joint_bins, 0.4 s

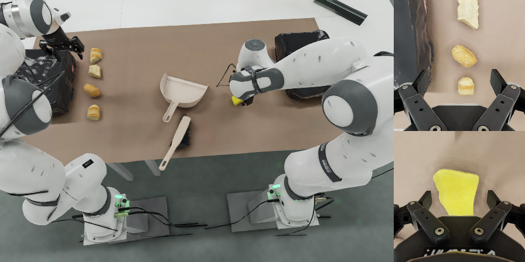R joints -8 0 30 -145 1 146 87, 421 -222 17, 0 0 -100, -90 -44 0, 87. L joints 37 -1 -32 -114 -1 114 5, 548 495 202, 0 0 -100, 7 -100 0, 86. Camera -167 13 974, 41 -2 -91, -7 -100 0

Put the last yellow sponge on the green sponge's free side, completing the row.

128 128 128 128 126 128 130 102 128 128 128 128 128 128 128 252
